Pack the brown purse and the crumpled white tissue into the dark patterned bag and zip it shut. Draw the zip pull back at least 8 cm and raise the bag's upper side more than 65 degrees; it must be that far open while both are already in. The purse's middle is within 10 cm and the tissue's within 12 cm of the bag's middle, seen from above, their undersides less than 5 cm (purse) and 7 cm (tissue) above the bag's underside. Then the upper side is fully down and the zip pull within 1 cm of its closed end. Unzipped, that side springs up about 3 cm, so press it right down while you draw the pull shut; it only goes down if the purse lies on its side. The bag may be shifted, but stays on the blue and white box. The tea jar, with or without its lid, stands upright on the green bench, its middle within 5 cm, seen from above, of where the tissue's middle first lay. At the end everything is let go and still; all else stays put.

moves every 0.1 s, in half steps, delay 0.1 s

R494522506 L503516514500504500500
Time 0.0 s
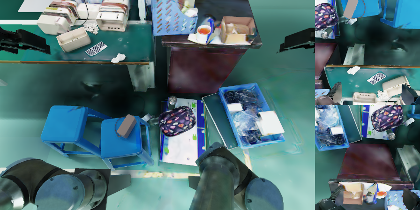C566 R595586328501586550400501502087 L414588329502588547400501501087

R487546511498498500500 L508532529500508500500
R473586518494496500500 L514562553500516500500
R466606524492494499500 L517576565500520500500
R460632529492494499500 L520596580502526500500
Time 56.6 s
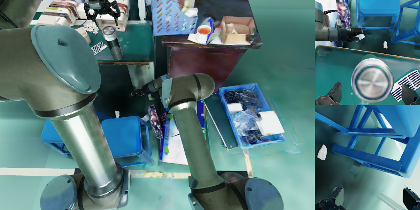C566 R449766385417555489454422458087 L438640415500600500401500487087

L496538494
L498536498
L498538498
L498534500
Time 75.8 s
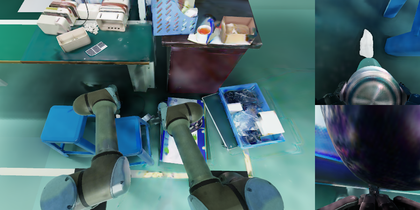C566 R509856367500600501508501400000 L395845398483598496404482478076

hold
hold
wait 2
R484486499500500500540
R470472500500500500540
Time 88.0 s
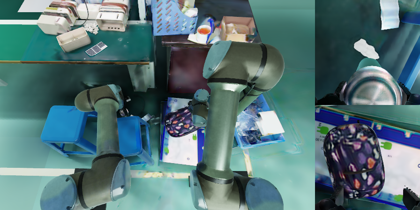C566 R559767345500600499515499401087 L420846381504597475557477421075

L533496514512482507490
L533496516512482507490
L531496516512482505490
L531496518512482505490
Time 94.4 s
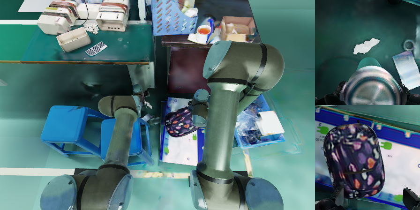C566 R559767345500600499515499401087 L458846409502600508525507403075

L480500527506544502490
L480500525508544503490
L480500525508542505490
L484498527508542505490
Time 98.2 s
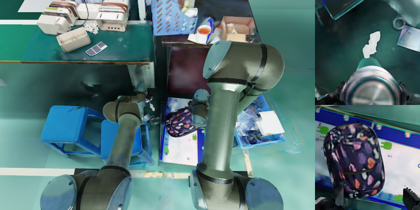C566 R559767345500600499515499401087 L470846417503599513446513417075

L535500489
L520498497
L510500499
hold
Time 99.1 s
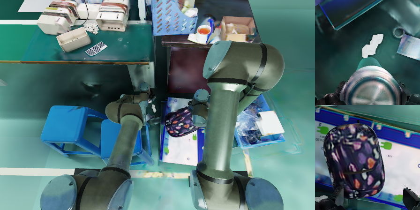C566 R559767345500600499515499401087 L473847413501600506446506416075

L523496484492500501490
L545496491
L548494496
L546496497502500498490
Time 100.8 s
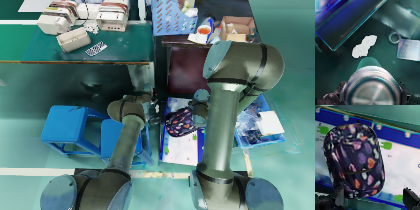C566 R559767345500600499515499401087 L481846413505599512426512434075

L510500525516544499490
L514500525518544501490
L525500518518542503490
L529500514520544503490
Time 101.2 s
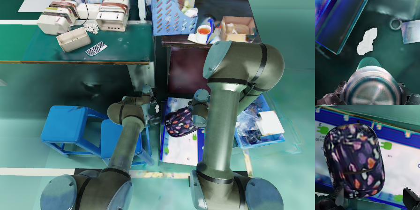C566 R559767345500600499515499401087 L484846417509597521411517458075

L536500505520544503490
L538502501520544503490
L534502495516534505490
L527502494512526505490
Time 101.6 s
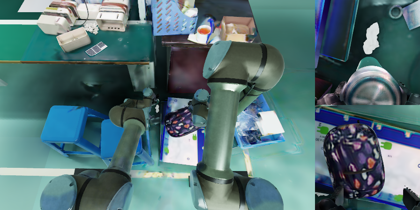C566 R559767345500600499515499401087 L490846418513595529403518485075

L512500497506514502490
L506500500504506500490
hold
hold
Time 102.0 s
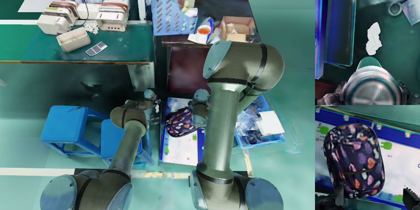C566 R559767345500600499515499401087 L492846417514594531402518491075

hold
hold
L484498501492502505490
L470496502485502509490
L475494492479502510490
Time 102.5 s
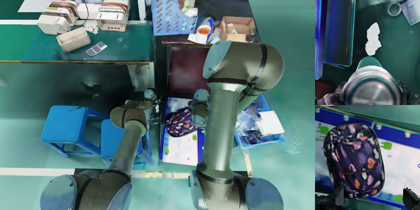C566 R559767345500600499515499401087 L490847417512596526401514491075

L495494486481502509490
L510496473481502509490
L512498473483502509490
L510496475483500509490
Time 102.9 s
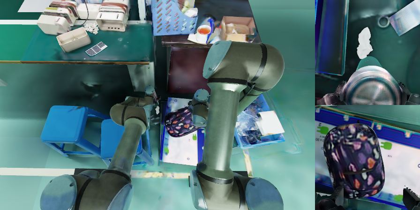C566 R559767345500600499515499401087 L490846413507599515401508491075

L510498479483502507490
L507496488490500503490
L504496498
L500496502
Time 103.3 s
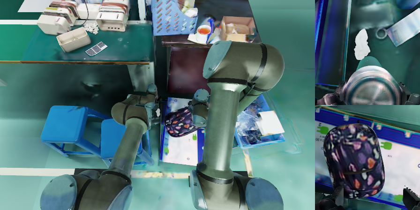C566 R559767345500600499515499401087 L491846409504600508401504491075

L500496504
L500496504
L502498504
L500498502
hold
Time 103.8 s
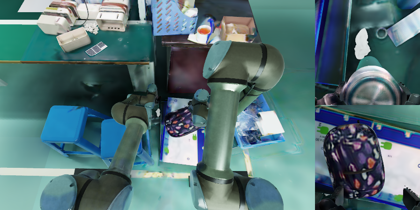C566 R559767345500600499515499401087 L491845410504600508401505491075

L498502496
L500498504
hold
hold
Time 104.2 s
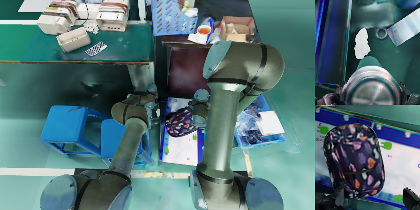C566 R559767345500600499515499401087 L491846410504600508401505491075

hold
hold
L494498506501500492490
L489496513501500482490
L487494517502502472490
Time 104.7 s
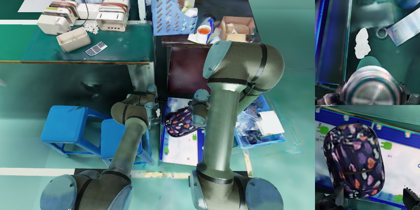C566 R559767345500600499515499401087 L490846410508599508401509491075

L489492519500502470490
L494496498497502480490
L501496482497500490490
L507502460496500500490
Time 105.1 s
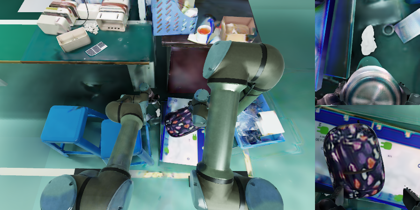C566 R559767345500600499515499401087 L488845410522597507403522491075

L511494465496500504490
L509496459495502508490
L509496459495502510490
L507498460495502508490
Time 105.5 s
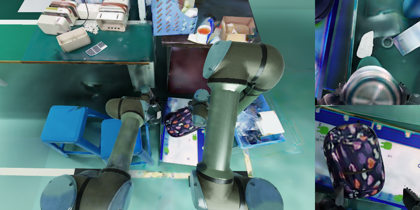C566 R559767345500600499515499401087 L490845403518598504402519491075

L507498464495500508490
L504498478
L503496492
L500496504
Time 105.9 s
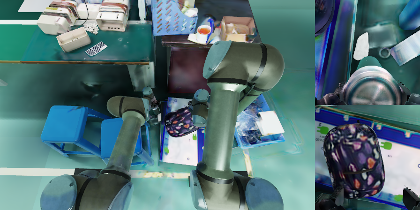C566 R559767345500600499515499401087 L490845398515599501402515491075

L500498504
L500498504
hold
hold
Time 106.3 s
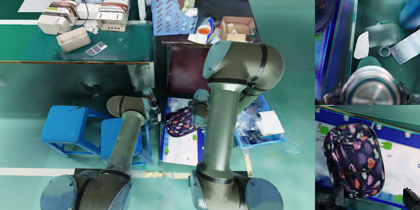C566 R559767345500600499515499401087 L490845398515599502402515491075

hold
hold
L497496510502508502490
L495492520502514502490
L495488518502526504490
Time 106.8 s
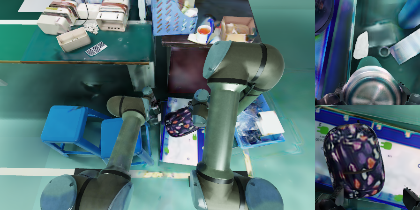C566 R559767345500600499515499401087 L490844400514599502401514495075

L495488508502532504490
L498490498504538504490
L500488496504540502490
L502488494504540502490
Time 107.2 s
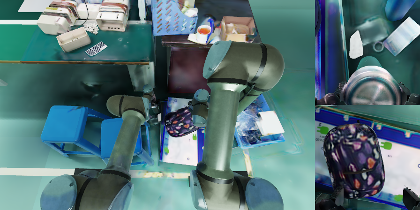C566 R559767345500600499515499401087 L489842400512599501402512517075

L500486496504540504490
L500486496504540504490
L500486496504540504490
L502486496504540504490
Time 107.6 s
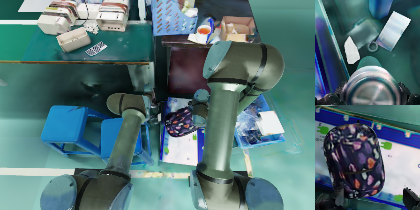C566 R559767345500600499515499401087 L489840400510599500409509541075

L502486496504540504490
L500486498504540504490
L500486498504540502490
L500488498502534502490
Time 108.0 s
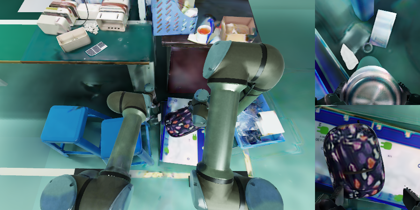C566 R559767345500600499515499401087 L489838399508600500422506563075

L502490496502528502490
L502494498500514502490
L502498498500506500490
hold
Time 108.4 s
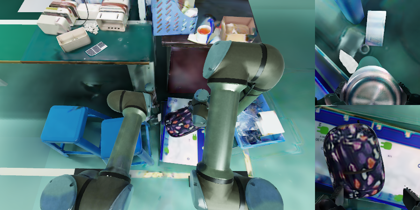C566 R559767345500600499515499401087 L489836399507600499430505572075

hold
hold
hold
L502500496500490502490
L505502492500480502490
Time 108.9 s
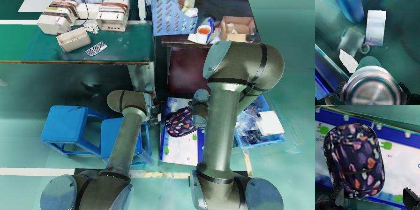C566 R559767345500600499515499401087 L489836399507600499430505571075

L507502488500472502490
L509500489500472502490
L509500489500472504490
L511500489500472504490
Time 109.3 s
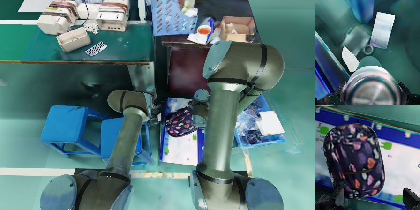C566 R559767345500600499515499401087 L490837396505600500418504557075

L509500489500470502490
L509500487498470502490
L509500489498470502490
L511500489500472504490
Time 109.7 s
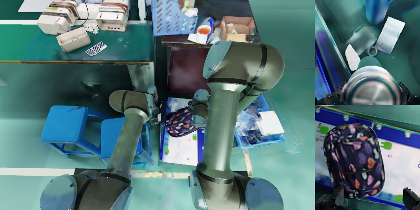C566 R559767345500600499515499401087 L492837394504600500409503541075

L509500489500472504490
L509500489500472504490
L509500489500470502490
L509500487500470502490
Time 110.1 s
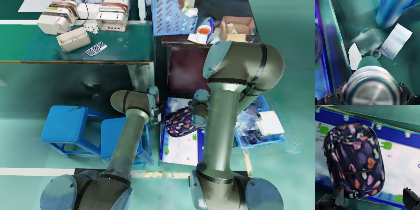C566 R559767345500600499515499401087 L493837392502600500403501524075

L509500489500470502490
L509500489498470502490
L509502489498474502490
L509502485498476502490
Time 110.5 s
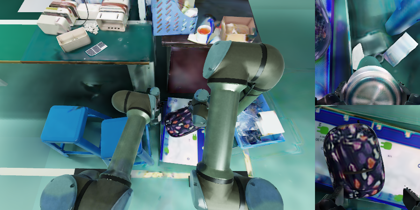C566 R559767345500600499515499401087 L495837390501600500400501505075

L509504485500482502490
L509504485500484500490
L509506489502488500490
L507508486500488500490
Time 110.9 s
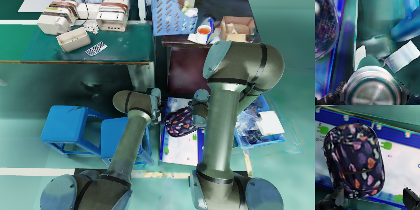C566 R559767345500600499515499401087 L496838388500600500400500494075

L505512490500492500490
L501516492
L500512496
L500506498
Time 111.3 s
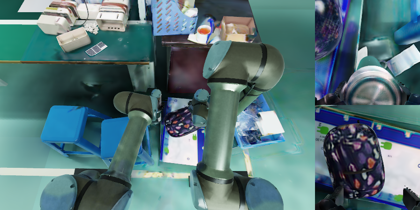C566 R559767345500600499515499401087 L497839387500600500400500491075

L500504496
L500504496
L500504496
L500504496
L500502496
hold
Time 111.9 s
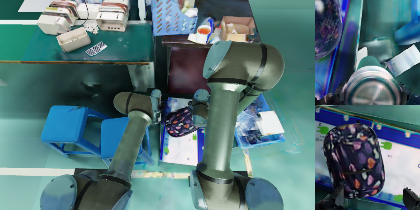C566 R559767345500600499515499401087 L497840387500600500400500491075

hold
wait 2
L500504502
L500508502
L496508502
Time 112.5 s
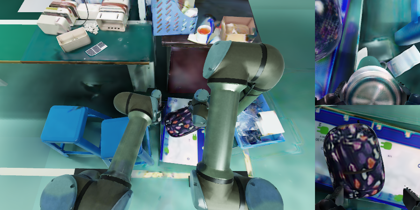C566 R559767345500600499515499401087 L497840387500600500400500491075

L490506497
L492502497
L494502498
hold
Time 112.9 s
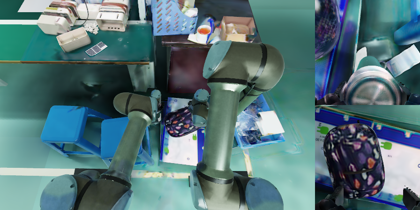C566 R559767345500600499515499401087 L496841387500600500400500491075

hold
L496500500
L492500499
L490500499
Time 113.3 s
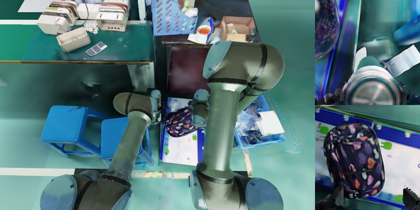C566 R559767345500600499515499401087 L496841386500600500400500491075

L490500501
L494500502
L496500502
hold
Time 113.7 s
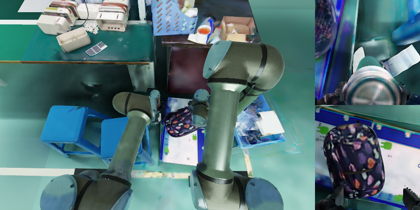C566 R559767345500600499515499401087 L494841387500600500400500491075

hold
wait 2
L496500494
L495500490
L491498485
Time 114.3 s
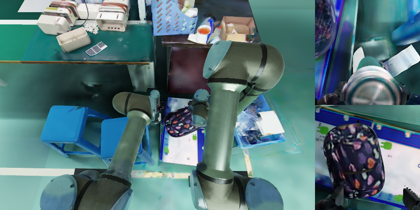C566 R559767345500600499515499401087 L494841386500600500400500491075

L491498487
L491498485
L493498487
L495498492
